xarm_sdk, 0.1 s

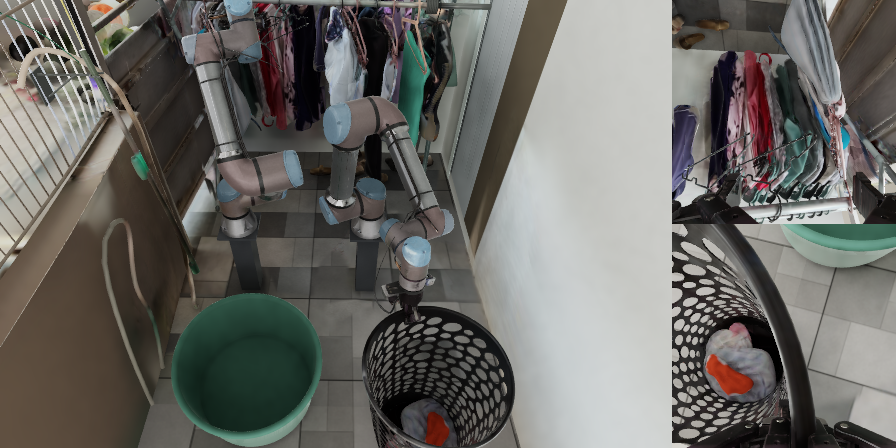R -533 -370 517, -10 -2 -99, 96 26 -10, 6. L 255 197 1125, 82 19 -54, -15 98 11, 88. Camera -1287 -153 1696, 71 1 -71, 1 -100 0
right.set_servo_cartesian([-533.3, -370.1, 517.3, -174.0, -0.1, 105.0])
right.set_gripper_position(63)
left.set_servo_cartesian([255.0, 196.6, 1124.7, 168.4, 56.9, 179.2])
left.set_gripper_position(850)

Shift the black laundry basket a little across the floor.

right.set_servo_cartesian([-535.1, -371.0, 544.5, -173.6, -0.1, 105.0])
right.set_gripper_position(0)
